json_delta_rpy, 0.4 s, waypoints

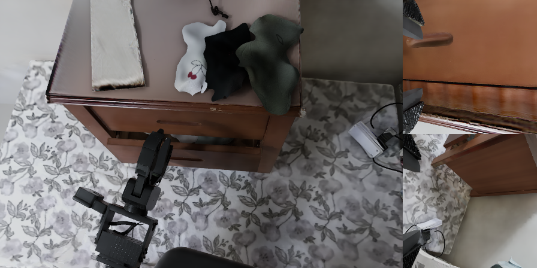R 261 -430 412, 73 34 -59, 40 -92 -4, 82. L 399 125 387, 94 -33 12, -12 0 99, 71. Camera 149 -6 1051, 35 8 -93, 2 -100 -7

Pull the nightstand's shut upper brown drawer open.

{"left": {"position": {"x": 13.4, "y": -9.4, "z": 4.9}, "rotation": {"roll": -2.0, "pitch": 0.6, "yaw": 0.5}}}
